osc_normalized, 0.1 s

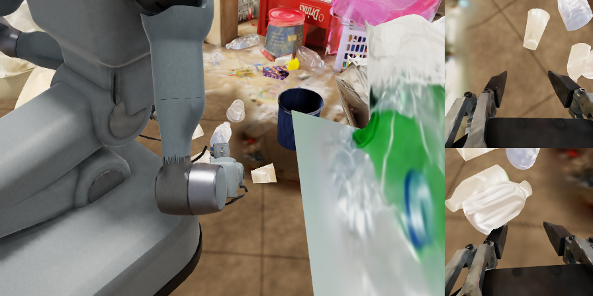R 254 -84 13, 49 49 -72, 71 -70 1, 56. L 212 155 141, 42 2 -91, 5 -100 0, 62. Camera -480 -747 1012, 56 50 -66, 66 -75 0

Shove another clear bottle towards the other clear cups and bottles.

[-0.024, 0.131, 0.000, -0.038, 0.040, 0.004, -0.13, -0.039, 0.011, 0.013, 0.000, 0.012, 0.013, -0.21]
